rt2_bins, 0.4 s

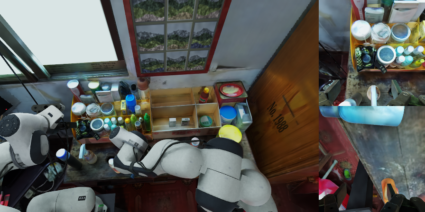R 203 33 126, -18 -44 -88, 95 -32 -3, 73. L 343 442 387, 45 -1 -89, 1 -100 1, 88. Camera -93 -8 1179, 55 -2 -83, -7 -100 -2

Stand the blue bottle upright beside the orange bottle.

0 125 142 125 143 94 81 43 128 128 128 128 128 128 0
